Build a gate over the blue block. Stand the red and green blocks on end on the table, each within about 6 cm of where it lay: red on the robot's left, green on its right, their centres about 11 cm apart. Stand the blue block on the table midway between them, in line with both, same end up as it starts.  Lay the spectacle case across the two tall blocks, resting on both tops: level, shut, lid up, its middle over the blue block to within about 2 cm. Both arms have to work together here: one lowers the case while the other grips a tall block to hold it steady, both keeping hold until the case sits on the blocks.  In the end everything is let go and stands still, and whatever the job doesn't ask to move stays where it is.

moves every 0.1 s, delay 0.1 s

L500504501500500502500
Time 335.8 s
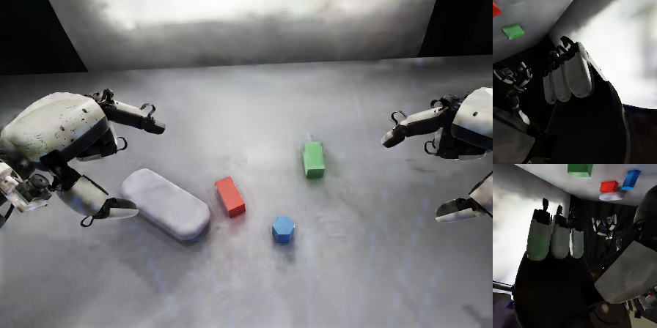C556 R556594307437577487544521413095 L461587309583555493528468591094

L499507501500501505500
L500510501499502511500
L500511502499503516500
L501509502499504517500
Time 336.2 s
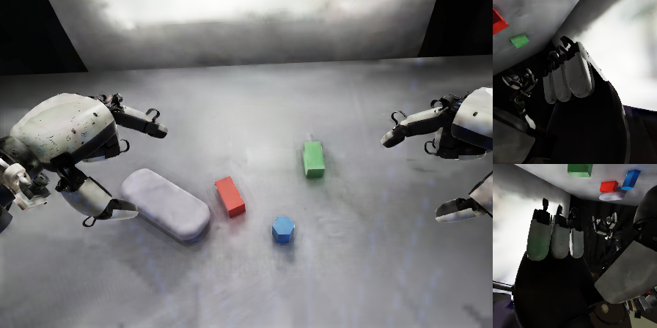C556 R556594307437577487544521413095 L460590310576564492533472590094

L501509501498504516500
L500508501498504516500
L500508501498505517500
L501509500498505516500
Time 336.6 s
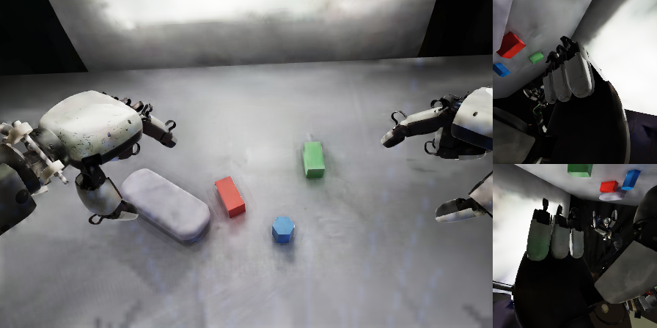C556 R556594307437577487544521413095 L460594311554583487546484587094

L502509500498505515500
L504511498497506513500
L505510498497505510500
L503509499498504509500
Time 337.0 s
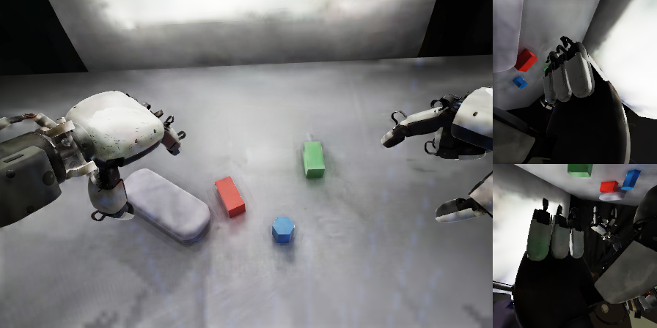C556 R556594307437577487544521413095 L460598311535592482554495584094

L503507499498502505500
L503507498
L501508499499501501500
L499506500
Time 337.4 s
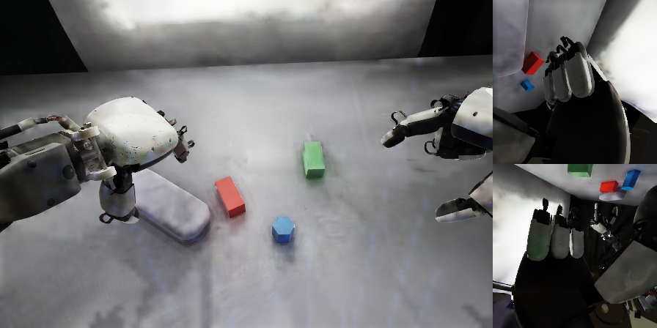C556 R556594307437577487544521413095 L461601311531593480556499583094

L499503500
hold
L498500501
L498500501
L498500501
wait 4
L499510500
L499520500
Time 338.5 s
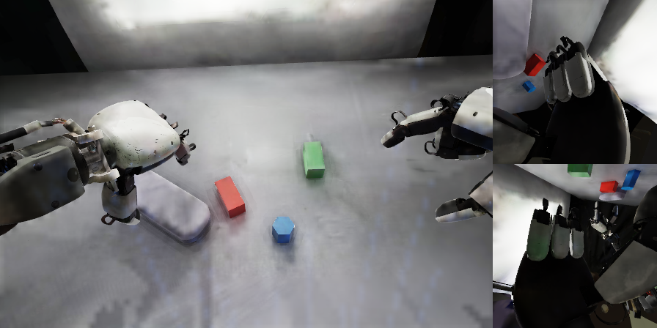C556 R556594307437577487544521413095 L461602312531593480556499583094

L501517498
L503516498
L502515499
L501515500
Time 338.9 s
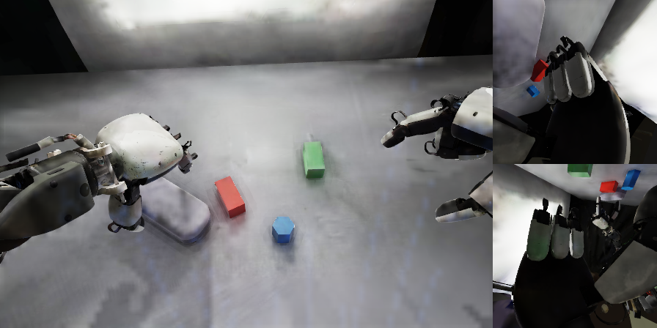C556 R556594307437577487544521413095 L461609311531593480556499583094

L501513499
L502509499
L501508499
L501508500
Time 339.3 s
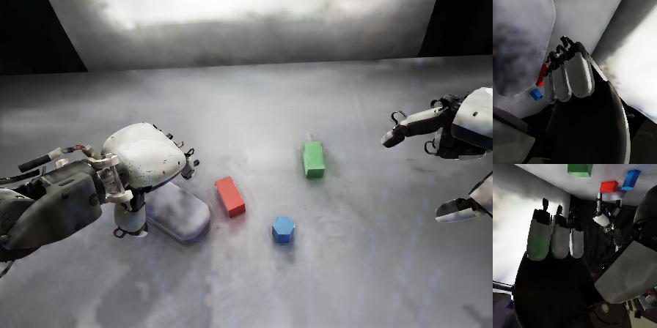C556 R556594307437577487544521413095 L461613311530593480556500583094

L501509500
L501509499
L501507499
L501504499500500500460
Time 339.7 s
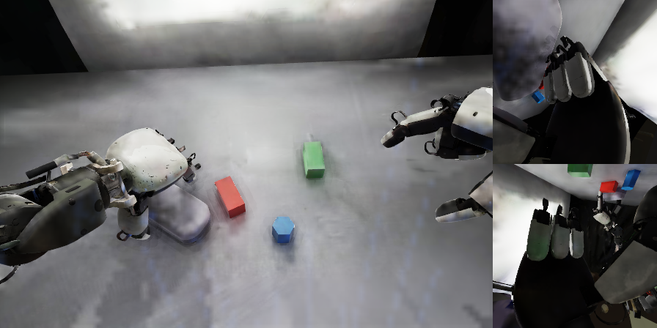C556 R556594307437577487544521413095 L461616311530593479556500583094

L501501500500500500460
L501500500500500500460
L500500500500500500460
L500500500500500500460
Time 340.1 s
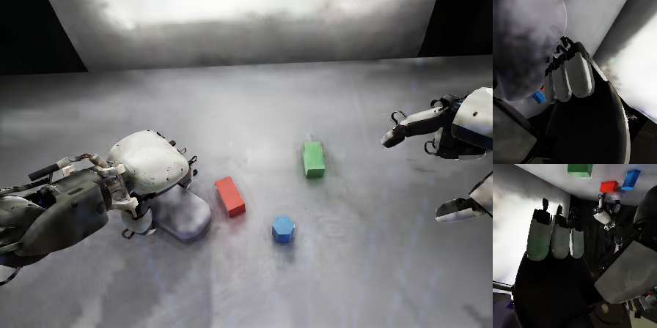C556 R556594307437577487544521413095 L461616311530593479556500583066

L500500500500500500460
L501500500500500500460
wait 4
R495501500500500500495 L500497499
R490501501501499500495 L499493500
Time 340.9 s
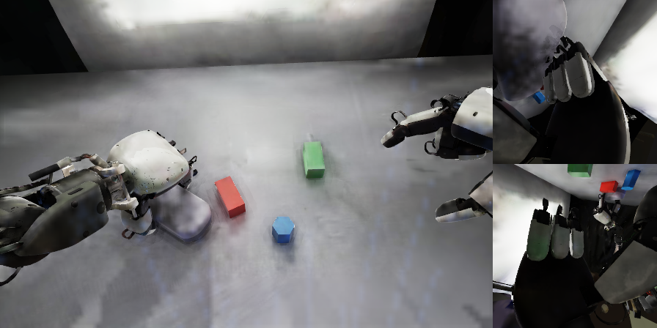C556 R556594307437577487544521413095 L461616311530593479556500583066

R477502502506496498485 L494481502
R466503502510492496486 L489470505501499500490
R462503499511489495482 L483467509503491500490
R465502499513488495488 L480471510504484500490
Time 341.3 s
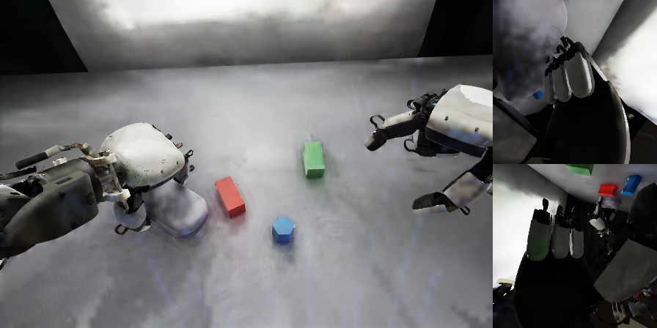C556 R546596309444582492554529421077 L458609312529594480554501584066

R469501500514488494485 L484478506503480498490
R470501500514488494489 L487481505502480497490
R469501500514488494493 L488482505501480497490
R469502500514488494500 L486482506501480498490
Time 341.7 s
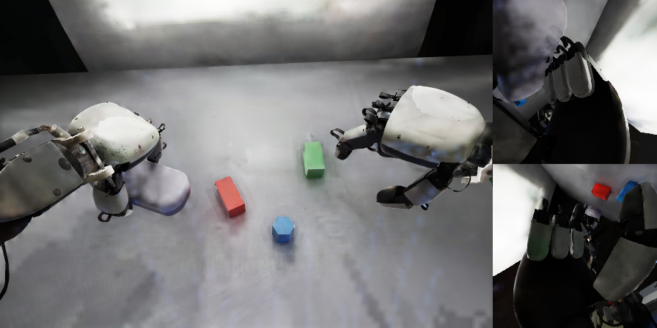C556 R536596310454589502569538438063 L452602314533594490531499595066

R468502499513488494500 L485482507501479498490
R469501499514488494500 L485482507501479498490
R469501500514487493500 L485481507500480498490
R469502500514487493500 L484481507499480498490
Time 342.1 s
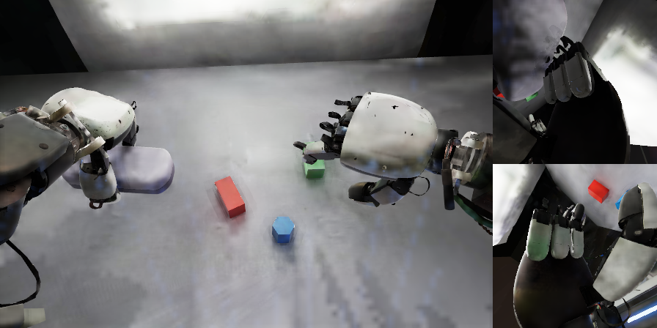C556 R525597310462591514581540458063 L446596316534594499504499600066

R469502501515488493500 L486481506499485498490
R471502500514488494500 L487482506500490498490
R472502500514488493500 L492489505501495498490
R472502502515488493500 L494494503501497499490
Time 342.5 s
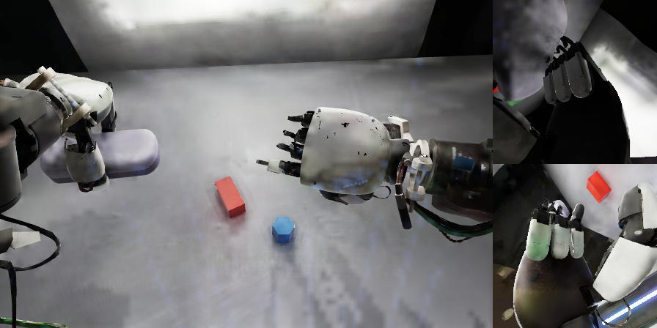C556 R515598311468591527591538481063 L442591317536593502490501600066

R473502502515488493500 L496497501
R474502501515488493500 L498498502
R475503501515488493500 L498498502
R476503502515488493500 L498498501
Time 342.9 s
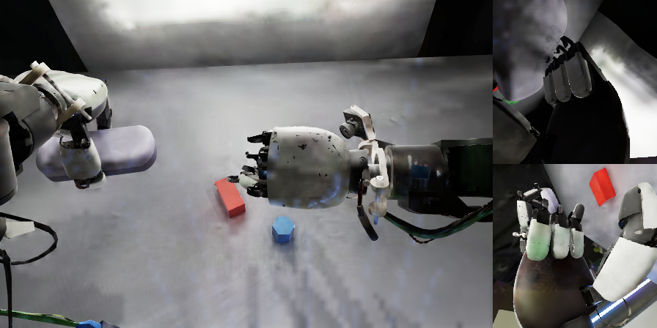C556 R505598311471587541595530504063 L442591317537593502490502599066

R477503502515488493500 L498498501
R478503502515488493500 L498498501
R479503501515488493500 L498498501
R481504501516488492500 L498498501
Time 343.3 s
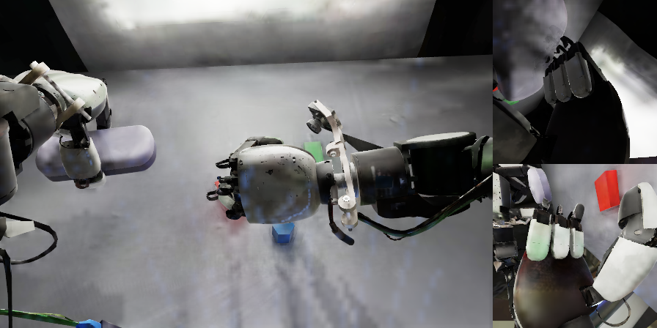C556 R498600312472579554595517525063 L442591317537593502490502599066

R483504501514489493500 L498498501
R485504501511492495500 L498498501
R488504501508494497500 L499498501
R491504501506495497500
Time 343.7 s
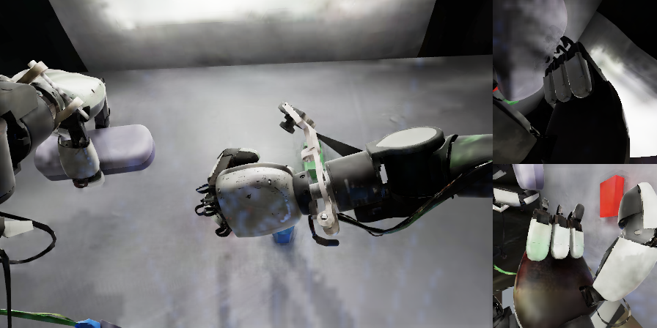C556 R493602312471572563592504538062 L442590318536593503489501599066

R493504501504497498500
R494505502503498499500
R495506501
R496506501
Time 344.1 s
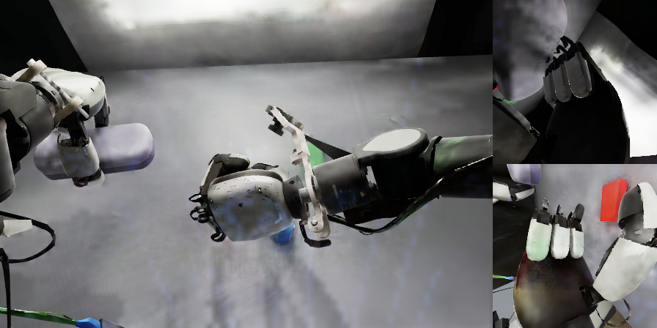C556 R490603313470570565591501541062 L442590318536593503489501599066

R497504500
R499503500
hold
hold
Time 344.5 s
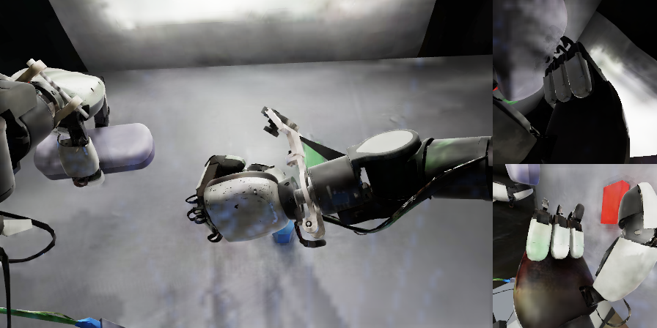C556 R489604313470569565591500542062 L442590318536593503489501599066

hold
R501509500
R500516500
R500519498
R499516498
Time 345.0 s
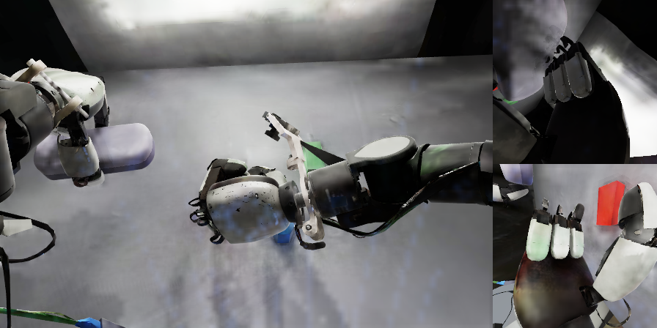C556 R490608313470569566591500541062 L442590318536593503489501599066

R498512498
R498509499
R499509499
R499509499
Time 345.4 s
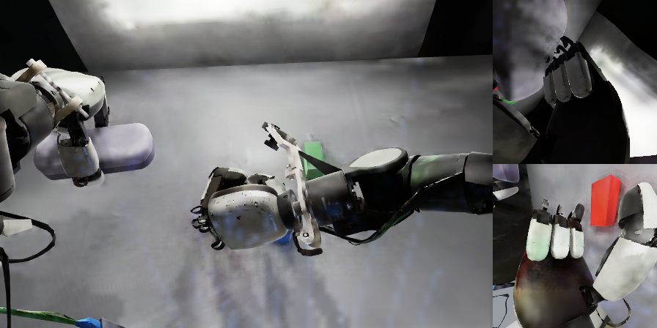C556 R490612313470569566591500541062 L442590318536593503489501599066

R500509499
R500507499
R500504500500499500460
R499502500500500500460
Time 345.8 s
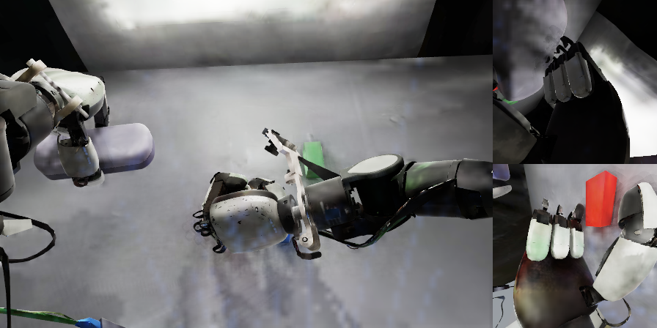C556 R490615313470570565591500541050 L442590318536593503489501599066

R499500500500500500460
R499500499500500500469
R500500499500500500476
R500500499500500500476
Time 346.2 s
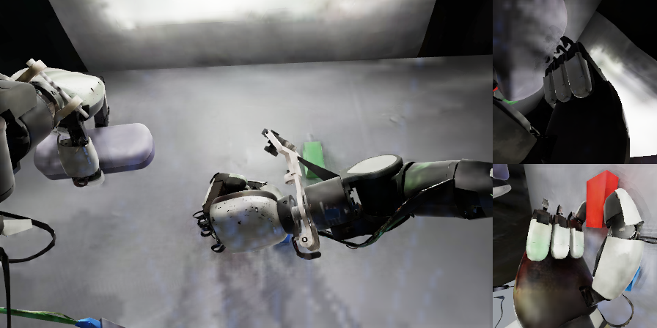C556 R490615313470569565591500542028 L442590318536593503489501599066

R500500500500500500476
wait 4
R500496501
R500492501
R501488504495504502490
R501486506491508504490
R501487509488511506490
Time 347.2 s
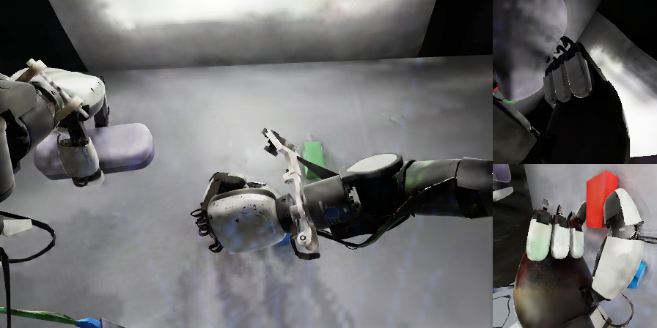C556 R489613313472574561593505537028 L442590318536593503489501599066

R501491507487512507490
R501494505486512507490
R501494504485512507490
R501494504486512507490
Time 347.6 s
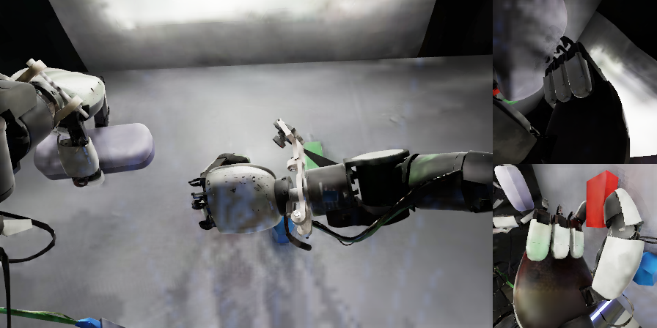C556 R490611315474583550596519518028 L442590318536593503489501599066

R500494505486512507490
R500494504486512507490
R500494504486513507490
R500494504485513507490
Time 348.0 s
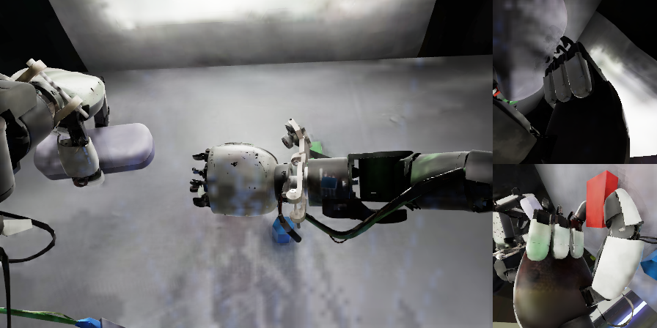C556 R490610316474589537595530496028 L442590318536593503489501599066

R500494504485512507490
R500494505486512507490
R501495505486512506490
R500495504486512506490
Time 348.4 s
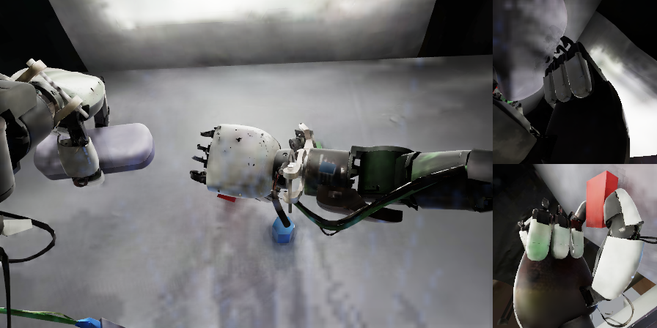C556 R490609317471593522590534473028 L442590318536593503489501599066

R500495505486512507490
R500495505485512507490
R501495505485512507490
R501495505486513507490
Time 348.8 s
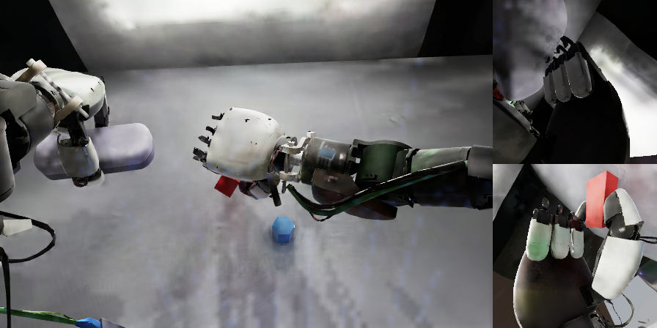C556 R490608318466594509582534454028 L442590318536593503489501599066

R500495505486513507490
R499496503485512507490
R499496504486512507490
R500496504486512507490
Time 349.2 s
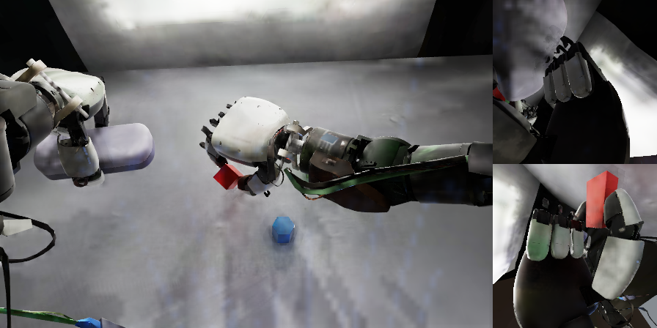C556 R491607319457590495567529432028 L442590318536593503489501599066

R499496503485512507490
R499496503485512507490
R499496503485512507490
R499497503486512507490
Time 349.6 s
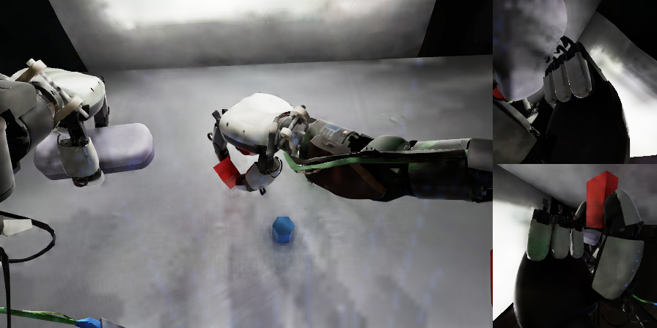C556 R491607320447583485552517416028 L442590318536593503489501599066

R499497504486512507490
R499498504485513508490
R499498504485513507490
R500501505491508505490
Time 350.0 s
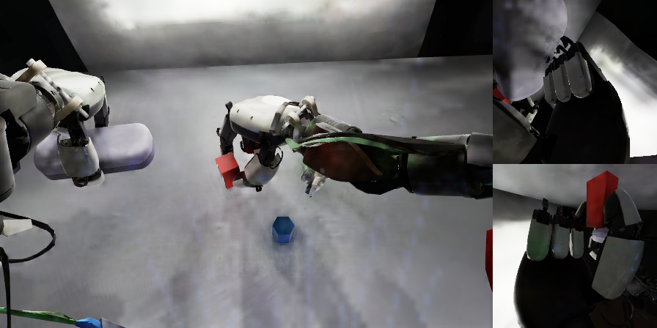C556 R491607321437575479535503406028 L442590318536593503489501599066

R499502505496504503490
R500504504
R499502502
hold
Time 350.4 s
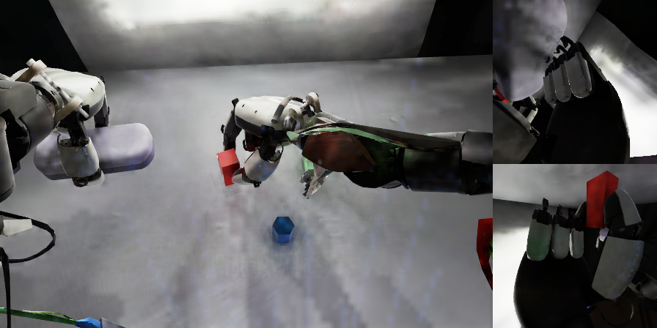C556 R491607323434572478532501405028 L442590318536593503489501599066

hold
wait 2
R500503501
R500506501
R500507500
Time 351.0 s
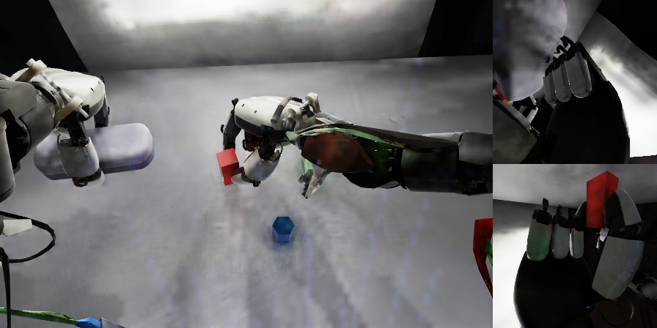C556 R491608323434572479532501405028 L442590318536593503489501599066

R500507499
R500507499
R500507500
R500508500
